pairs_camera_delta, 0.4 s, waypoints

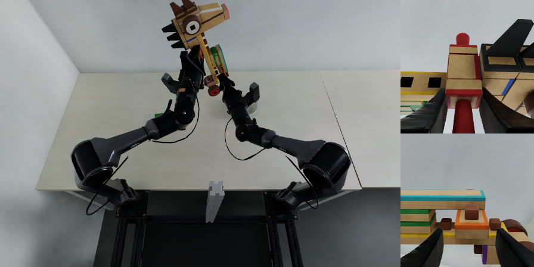R 89 -197 800, -30 -85 44, 28 36 89, 50. L -9 -254 677, 19 -93 32, -30 -36 -88, 30. Camera 934, 0 -48 -88

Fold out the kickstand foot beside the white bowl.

R: position x=-8 y=-20 z=+13 rotation rx=-0.2 ry=+0.5 rz=-0.9 grip=+1 | L: position x=+1 y=+0 z=+2 rotation rx=-0.4 ry=-0.1 rz=+0.3 grip=-30
